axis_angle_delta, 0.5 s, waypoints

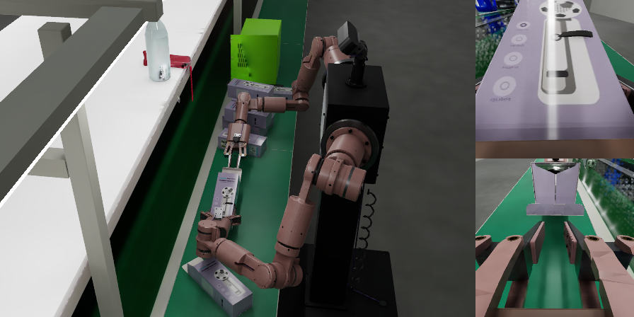R 358 -112 100, 1 90 -44, 100 -1 0, 25. L 361 111 66, -1 -95 -31, -100 1 0, 78. Camera 114 1551 1291, 11 -82 -56, -99 -14 0

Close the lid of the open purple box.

right position: 0.1 1.3 -0.7; rotation: 0.04 0.39 -0.92 0.4; gripper: 2.4
left position: 0.1 -0.1 0.2; rotation: -0.29 -0.89 -0.36 0.3; gripper: 7.4
